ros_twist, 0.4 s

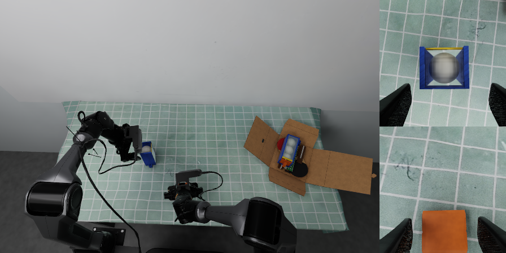R 209 28 37, 50 8 -86, 17 -99 0, 63. L 325 207 148, 6 -40 -91, -99 -15 0, 78. Camera -7 -4 911, 50 1 -87, 3 -100 0

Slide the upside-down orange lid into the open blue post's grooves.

right_twist: {linear: {x: 0.000, y: 0.001, z: -0.016}, angular: {x: 0.00, y: 0.00, z: 0.00}}
right_gripper: {position: 0.062}
left_twist: {linear: {x: -0.001, y: 0.012, z: 0.028}, angular: {x: 0.06, y: 0.01, z: 0.00}}
left_gripper: {position: 0.080}
